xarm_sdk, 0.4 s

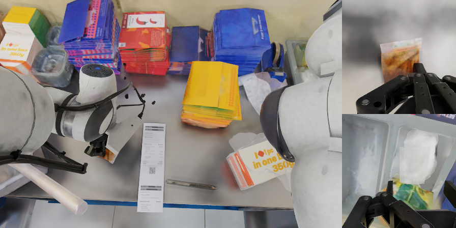R 645 -549 104, 17 3 -99, -21 98 0, 78. L 325 236 23, -33 17 -93, -84 40 37, 1. Camera 152 3 753, 41 1 -91, 4 -100 1
right.set_servo_cartesian([645.4, -548.9, 104.0, -180.0, 9.8, -168.0])
right.set_gripper_position(746)
left.set_servo_cartesian([324.6, 236.3, 22.7, 158.2, 0.6, -115.6])
left.set_gripper_position(5)

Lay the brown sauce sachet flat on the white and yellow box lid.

right.set_servo_cartesian([645.4, -549.0, 104.1, -180.0, 9.9, -168.1])
right.set_gripper_position(745)
left.set_servo_cartesian([329.9, 234.7, 12.7, 158.1, -0.2, -115.5])
left.set_gripper_position(4)
